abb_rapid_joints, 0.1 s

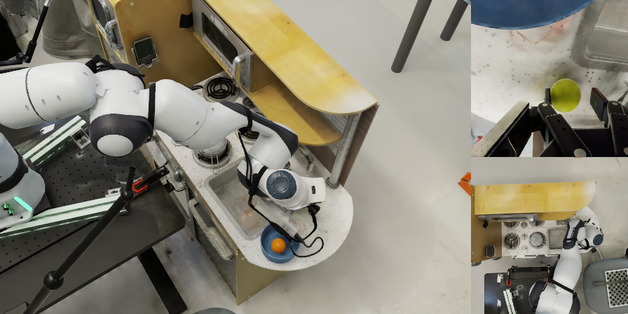R joints -24 78 -6 -64 54 151 -86, 699 -331 97, 41 16 -90, -27 96 5, 51. Camera 191 -794 1363, 28 46 -84, 86 -51 0
MoveAbsJ [-24.4,77.6,-5.5,-64.0,54.2,150.6,-85.8], vmax, fine, tool0;
g_MoveTo 50.5;

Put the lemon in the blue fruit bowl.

MoveAbsJ [-24.5,81.3,-5.8,-58.6,53.7,150.1,-84.3], vmax, fine, tool0;
g_MoveTo 50.8;
